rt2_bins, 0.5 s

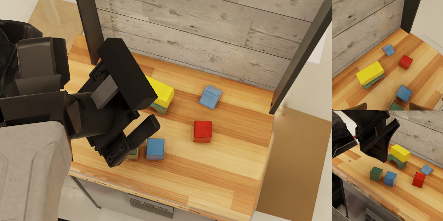R 248 25 92, 54 -47 -70, -67 -74 -3, 73. Camera 40 -103 753, 35 11 -93, 30 -96 0

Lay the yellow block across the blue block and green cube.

0 154 117 142 128 129 189 0
